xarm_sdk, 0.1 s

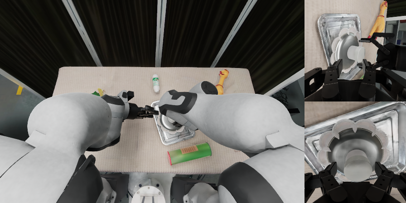R 384 -110 67, -1 25 -97, -100 -5 0, 75. L 372 4 117, 12 -80 -59, 8 -58 81, 40. Camera 117 -1 893, 39 1 -92, 5 -100 1
right.set_servo_cartesian([383.9, -109.7, 66.6, 179.8, 14.7, -87.4])
right.set_gripper_position(750)
left.set_servo_cartesian([372.3, 3.9, 117.1, 126.1, -0.4, 8.5])
left.set_gripper_position(398)

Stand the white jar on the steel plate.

right.set_servo_cartesian([384.2, -110.9, 115.4, 179.9, 14.8, -87.6])
right.set_gripper_position(752)
left.set_servo_cartesian([372.1, 3.9, 116.9, 126.1, -0.3, 8.5])
